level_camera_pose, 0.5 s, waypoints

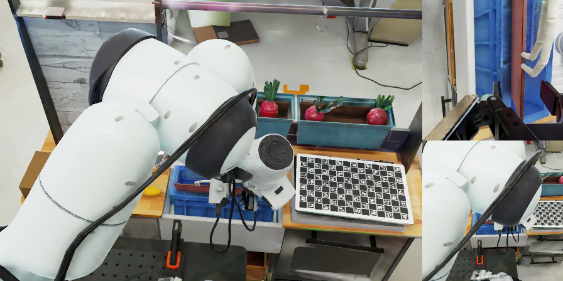R 85 1010 700, -11 91 39, 7 -38 92, 46. Camera 1120, 0 76 65, 100 0 0
R521753425489591539507462592046

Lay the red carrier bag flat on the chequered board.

R521754426489591539507462592003
